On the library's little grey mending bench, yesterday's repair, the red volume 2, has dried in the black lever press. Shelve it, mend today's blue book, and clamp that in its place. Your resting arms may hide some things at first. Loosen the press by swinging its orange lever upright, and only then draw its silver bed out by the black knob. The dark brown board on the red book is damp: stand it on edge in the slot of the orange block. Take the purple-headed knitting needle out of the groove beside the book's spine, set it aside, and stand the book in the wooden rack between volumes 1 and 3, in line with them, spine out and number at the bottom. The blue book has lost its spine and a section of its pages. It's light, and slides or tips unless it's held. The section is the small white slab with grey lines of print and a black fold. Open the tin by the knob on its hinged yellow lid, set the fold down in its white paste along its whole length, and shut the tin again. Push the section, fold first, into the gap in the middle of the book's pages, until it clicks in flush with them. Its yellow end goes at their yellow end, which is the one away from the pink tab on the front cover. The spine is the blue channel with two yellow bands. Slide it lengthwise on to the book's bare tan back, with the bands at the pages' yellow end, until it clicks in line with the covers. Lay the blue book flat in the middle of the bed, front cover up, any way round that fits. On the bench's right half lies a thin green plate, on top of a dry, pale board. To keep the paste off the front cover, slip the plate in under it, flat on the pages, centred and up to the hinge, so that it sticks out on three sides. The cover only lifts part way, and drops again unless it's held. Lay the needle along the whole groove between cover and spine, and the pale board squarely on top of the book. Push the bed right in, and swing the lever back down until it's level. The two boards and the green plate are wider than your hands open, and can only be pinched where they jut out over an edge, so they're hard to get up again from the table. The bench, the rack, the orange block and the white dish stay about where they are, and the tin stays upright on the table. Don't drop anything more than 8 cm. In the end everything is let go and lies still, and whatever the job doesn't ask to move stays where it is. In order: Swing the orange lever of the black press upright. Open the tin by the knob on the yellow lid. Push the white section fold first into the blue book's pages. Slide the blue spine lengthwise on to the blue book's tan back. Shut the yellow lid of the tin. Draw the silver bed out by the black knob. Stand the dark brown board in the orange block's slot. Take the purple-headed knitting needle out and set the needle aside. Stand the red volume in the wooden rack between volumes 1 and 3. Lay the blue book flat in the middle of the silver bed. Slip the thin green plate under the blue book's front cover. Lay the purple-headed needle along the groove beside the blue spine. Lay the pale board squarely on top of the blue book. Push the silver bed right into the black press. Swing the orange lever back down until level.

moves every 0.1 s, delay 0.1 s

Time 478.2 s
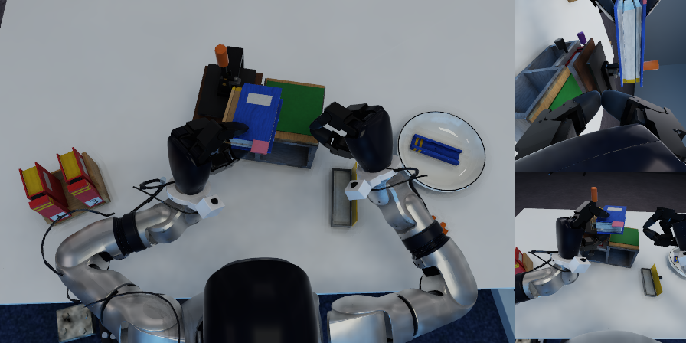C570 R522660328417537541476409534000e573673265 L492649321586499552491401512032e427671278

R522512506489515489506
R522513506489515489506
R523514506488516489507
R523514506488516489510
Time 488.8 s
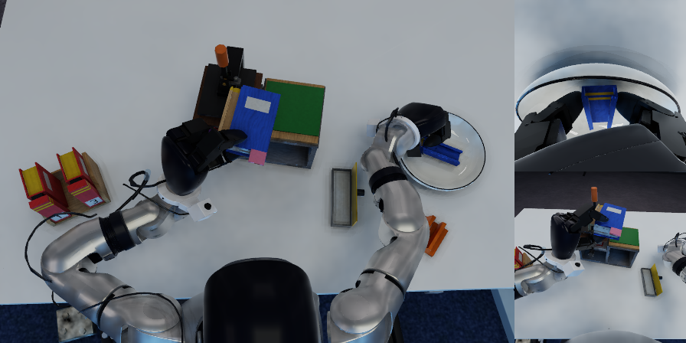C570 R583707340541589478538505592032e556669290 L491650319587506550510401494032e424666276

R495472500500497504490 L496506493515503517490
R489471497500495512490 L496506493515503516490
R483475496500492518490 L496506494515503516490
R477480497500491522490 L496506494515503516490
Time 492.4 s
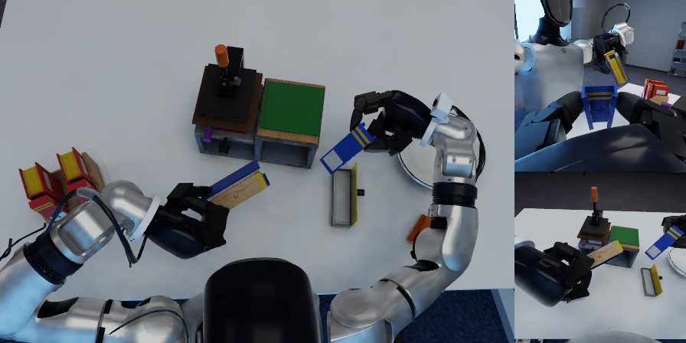C570 R540658321420488442443487581032e568665279 L481661298553545571549553430032e419641259

R482479491501492524490 L499498504498498497490
R483479491501492523490 L499499504498498497490
R482480490501492523490 L499499504498498497490
R482480490501493523490 L499499504498498498490
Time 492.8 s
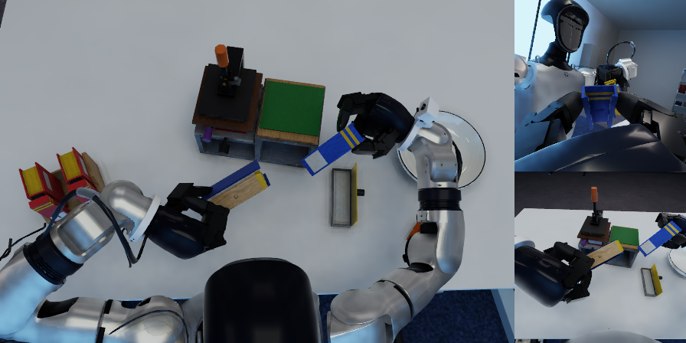C570 R534653319431466436442473577032e567670279 L481661298554545571549553430032e419641259

R481480489501493524490 L499499504498498498490
R482481489501493522490 L499499504498498498490
R488485491501495516490 L499498504499498497490
R491487492502496512490e490513502 L499498504499498497490
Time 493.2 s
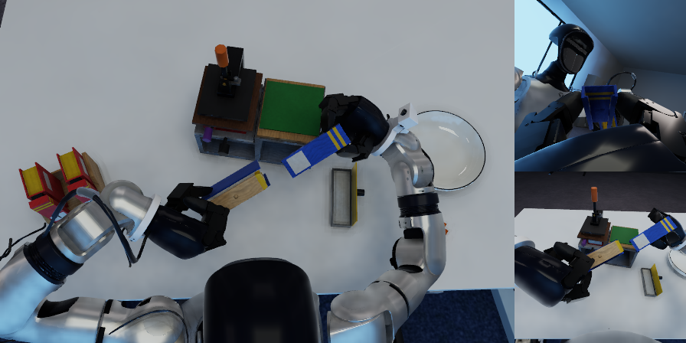C570 R527649316447448433446460574032e564677279 L481661298554545571549552430032e419641259

R491489493502496511490e490513503 L499499504499498498490
R490491493501496510490 L499499503498498498490
R492493494501497507490 L499499503498498498490
R493493493501497507490 L500499503498498498490
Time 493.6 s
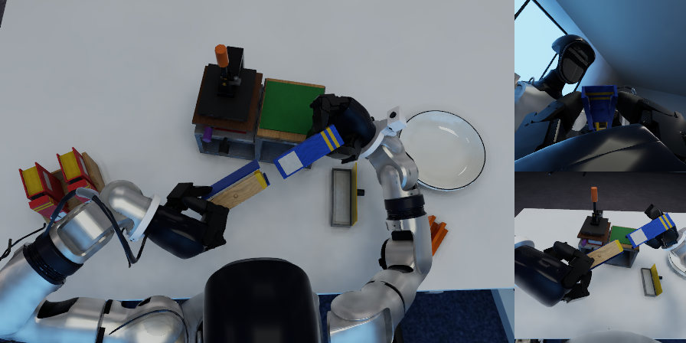C570 R524647315456442431449454572032e560681279 L481661298554545572549553430032e419641259

R493493493501498506490 L500499503498498498490
R492494493501498506490 L500499503498498497490
R493495493502498505490 L500499503498498497490
R496496495502498503490 L500499503498498497490
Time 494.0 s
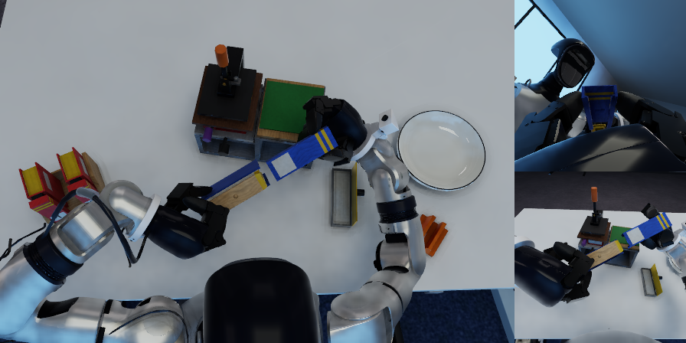C570 R522646313460439431451451572032e559683279 L481661298554545571549553430032e419641259

R498497496 L500499503498498498490
R499497497 L500499503498498498490
R499497497 L499499503498498498490
R499497497 L500499503498498497490
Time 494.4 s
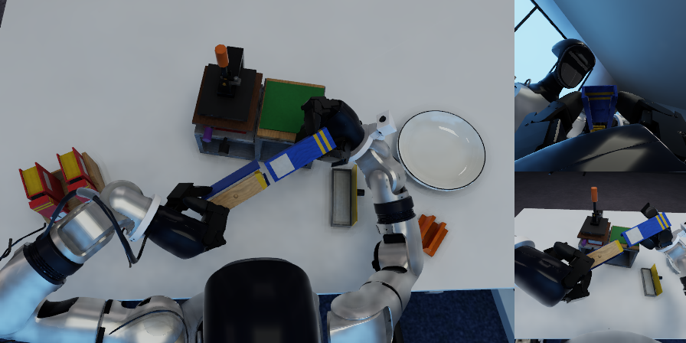C570 R521646313461439431451450572032e558684279 L481661298553545572549553430032e419641259

R499497497 L500499503498498497490
R499497497 L500498503498498497490
R499497497 L499499503498498497490
R499498498 L499499503498498497490
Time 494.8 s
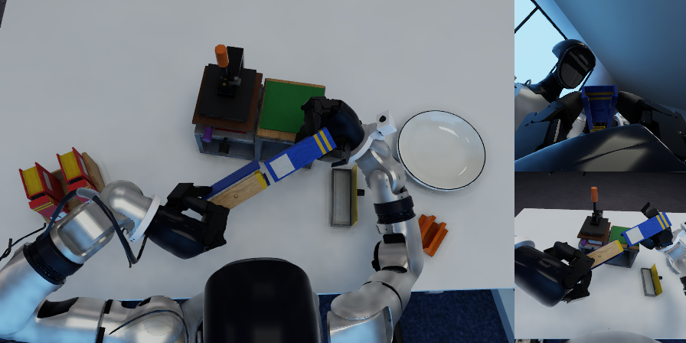C570 R521645313462439430451449571032e558684279 L481661298554545572549553430032e419641259

L499499503498498498490
L500499503498498498490
L500499503498498498490
L500499503498498497490
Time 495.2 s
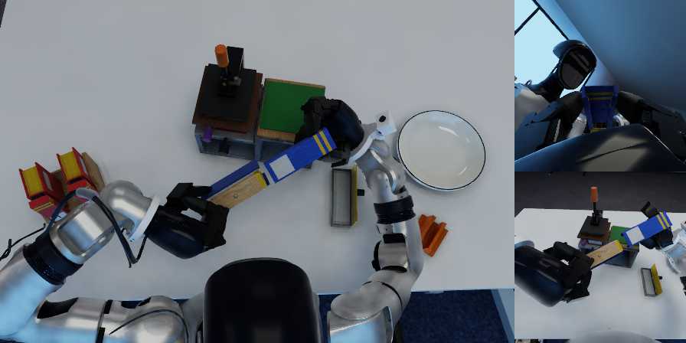C570 R521645312462439430451449571032e558683279 L481661298553545572549553431032e419641259

L500499503498499497490
R498502498 L500499503498499497490
R497503496501500500490 L500499503498498498490
R497503497 L499499503498498498490
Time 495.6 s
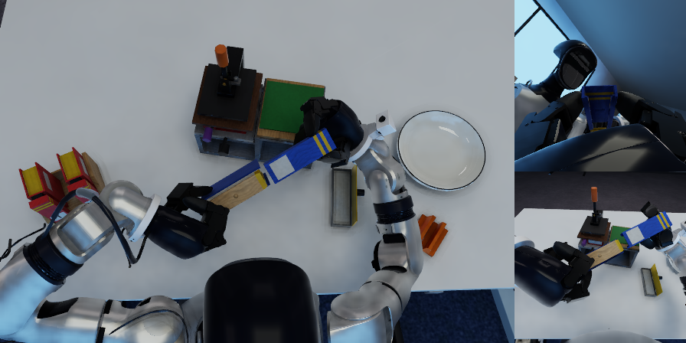C570 R521645312463440429451448570032e558684279 L481661298554545572549553430032e419641259

R498503499 L499499503498498498490
R499503500 L500499503498498497490
R499503501 L500499504498498497490
R499503501 L500499504498498498490
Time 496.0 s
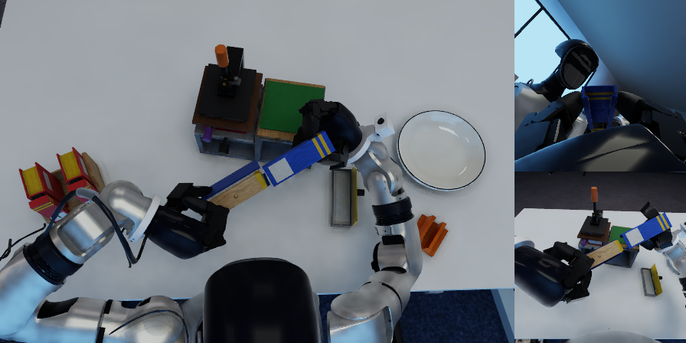C570 R521645311464440429451448570032e558684279 L481661298554545572549553430032e419641259

R499503501 L499499503498498498490
R499503501 L499499504498498498490
R499503501 L499498504498498497490
R499502501 L499499504498498497490
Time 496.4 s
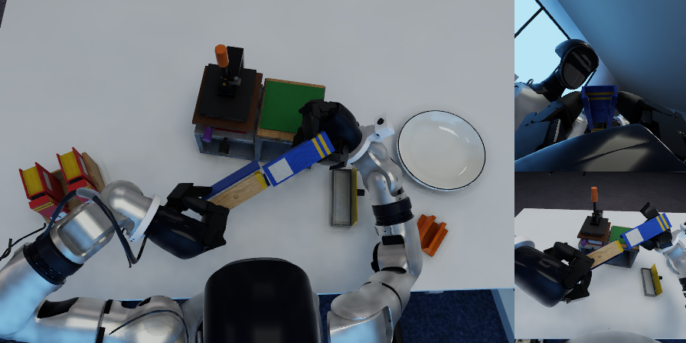C570 R521645311463440429451448570032e558684279 L481661298554545571548553430032e419641259

L499499504498498497490
L499499504498498498490
L499499504498498498490
L499499504498497498490
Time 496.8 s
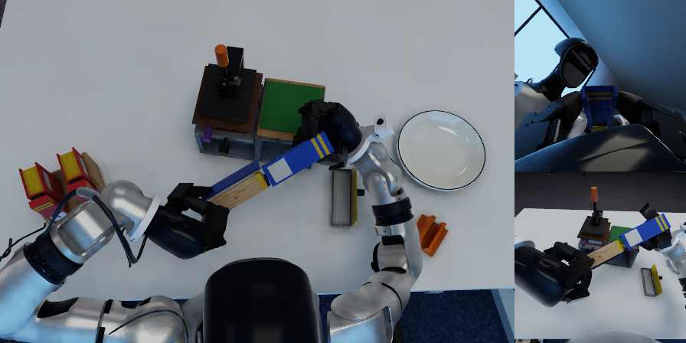C570 R520646311463440429451448570032e558684279 L481661298554545571548552430032e419642259

L499498504499498497490
L499498504499498497490
R501502499 L499498504499498497490
R502503499 L499499504498498498490
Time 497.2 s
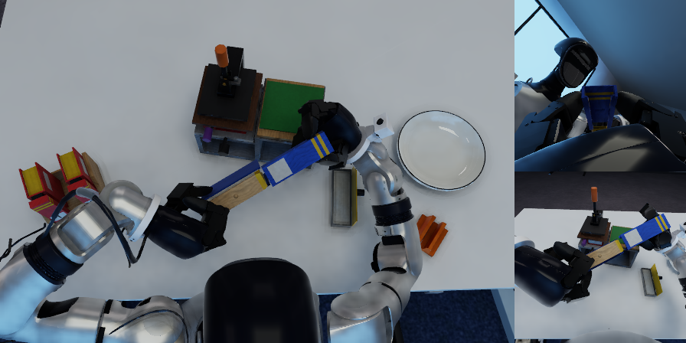C570 R520646311463440429451448570032e558684279 L481661298554545571549553430032e419642259

R501502499 L499499503498498498490
L499499503498498498490
L499499504498498498490
L499499504498498498490
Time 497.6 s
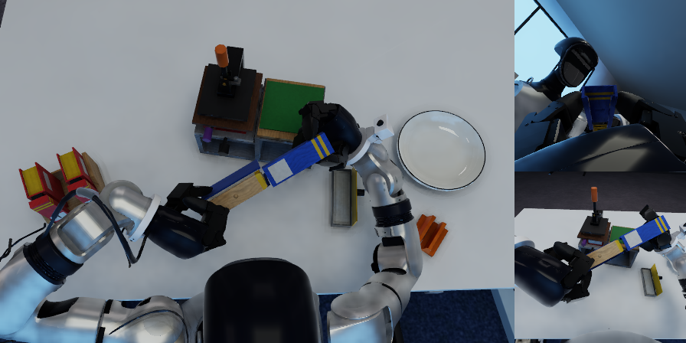C570 R521647311462440430451449570032e558685278 L481661298554545571549553430032e419642259

L499499504498498498490
L499498504499498497490
L500498504499498497490
L500498504499498497490
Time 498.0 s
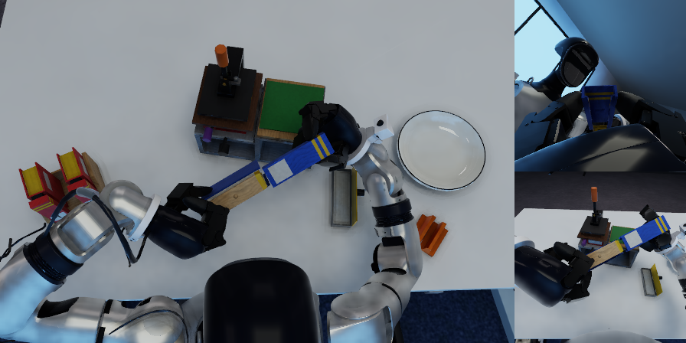C570 R521647311463440429451448570032e558685278 L481661298554545571549553430032e419642259

L499499503498498498490
L499499503498498498490
L499499503498498498490
L500499503498498498490
L500499503498498498490
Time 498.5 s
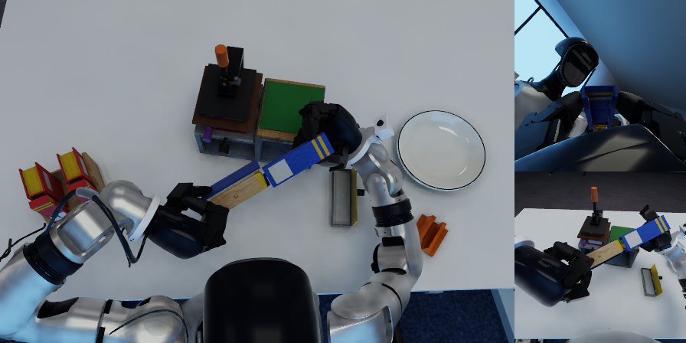C570 R521647311463440429451448570032e558685278 L481661298554545571549553430032e419642259

L500499503498498498490
L500499503498498497490
L500498503498498497490
R500499500 L500498503498498497490
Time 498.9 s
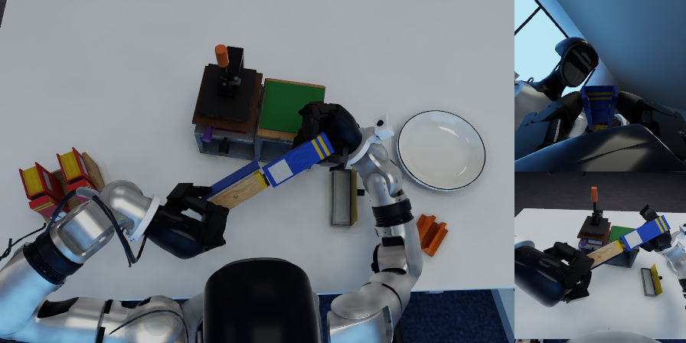C570 R521647311463440429451448570032e558685278 L481661298554545571549553430032e419642259

R500498500 L500499503498498497490
L500499503498498498490
L500499503498498498490
L499499503498498498490
L500499503498498497490
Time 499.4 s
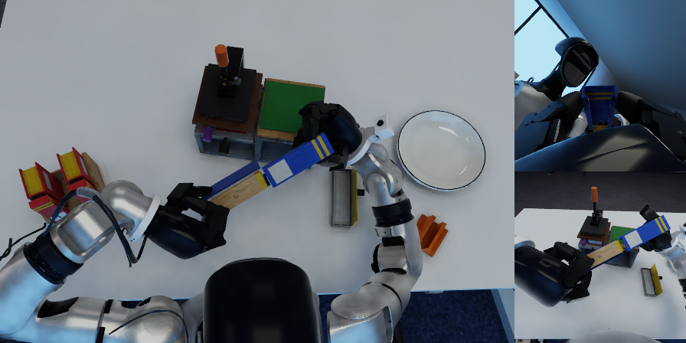C570 R521646311462440429451448570032e558685278 L481661298553545571549553430032e419642259

L500498503499498497490
L500498503499498497490
L499499503498498497490
L499499503498498497490
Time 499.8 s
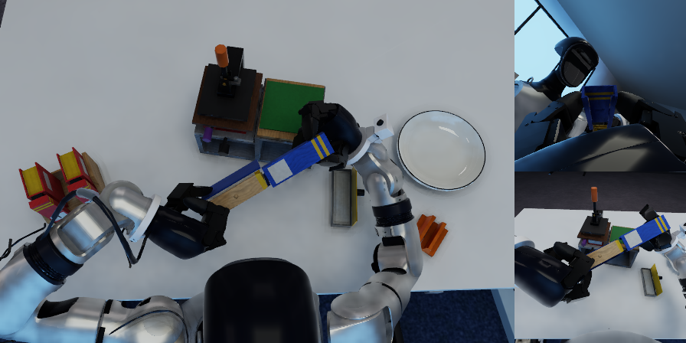C570 R520646311462440429451448570032e558684278 L481661298554545572549553430032e419641259

L499499503498498498490
L499499504498498498490
L499500503498498498490
L500499504498498497490
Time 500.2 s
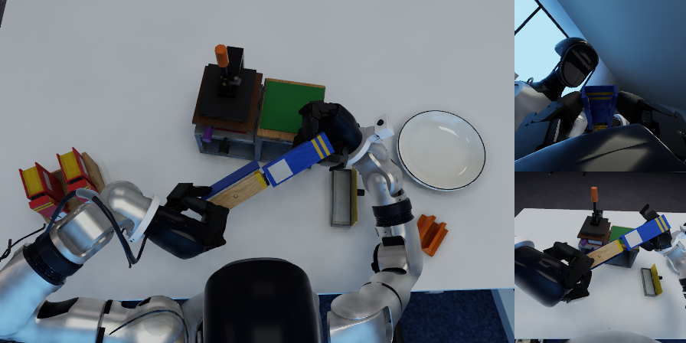C570 R521646311462440429451448570032e558684278 L481661298553545572549553431032e419641259

L500499504498498497490
L500499503498498498490
L499499504498498498490
L499499503498498498490
L500499504498498497490
L500499504498498497490
